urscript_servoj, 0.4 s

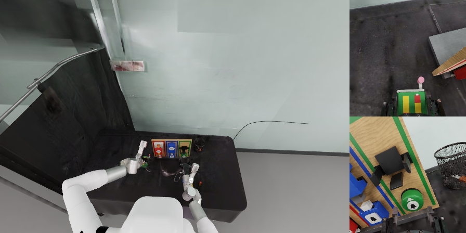R joints 4 11 -29 -82 36 -13 -15, 543 -101 70, 98 14 -11, 9 -92 -39, 54. L joints -72 46 102 -90 -104 15 38, 543 196 47, 63 -9 -77, -14 -99 -1, 52. Camera -41 -64 1186, 67 5 -74, 8 -100 1
servoj([0.0715, 0.1981, -0.5018, -1.4316, 0.6213, -0.2200, -0.2642]) # right
rq_move(58) # right
servoj([-1.2540, 0.7991, 1.7763, -1.5754, -1.8141, 0.2645, 0.6659]) # left
rq_move(66) # left

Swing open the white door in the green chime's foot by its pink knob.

rq_move(61) # right
servoj([-1.2699, 0.8105, 1.7673, -1.5946, -1.8206, 0.2711, 0.6758]) # left
rq_move(125) # left
